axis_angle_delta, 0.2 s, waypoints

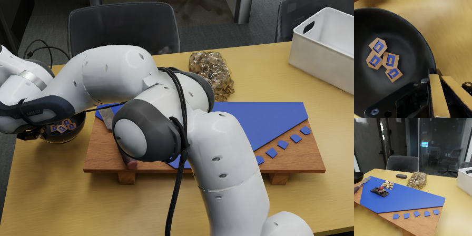R 521 497 116, 15 -7 -99, -87 46 -16, 4. Camera -253 185 920, 70 -9 -71, -13 -99 0

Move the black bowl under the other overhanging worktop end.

position: 0.0 -0.6 0.8; rotation: 0.47 -0.28 0.83 0.2; gripper: 0.0
